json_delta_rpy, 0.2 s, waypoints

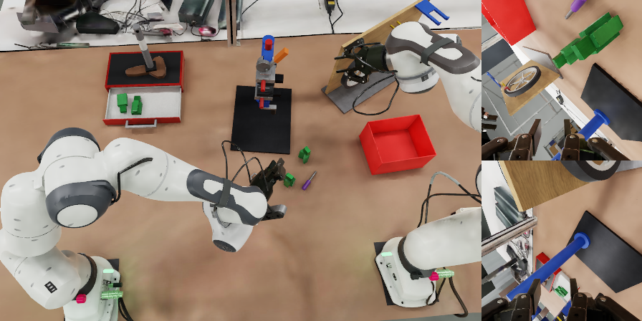R 578 -334 321, 42 63 -65, -73 -20 -66, 38. L 308 -116 170, 80 -51 -32, 12 66 -75, 30. Camera -164 24 1267, 41 -2 -91, -6 -100 -1

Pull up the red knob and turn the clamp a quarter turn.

{"right": {"position": {"x": -1.6, "y": 15.8, "z": 12.5}, "rotation": {"roll": -3.0, "pitch": -5.7, "yaw": 7.1}, "grip": 0.43}, "left": {"position": {"x": 8.1, "y": 4.2, "z": 16.1}, "rotation": {"roll": -6.9, "pitch": 3.9, "yaw": 4.3}}}
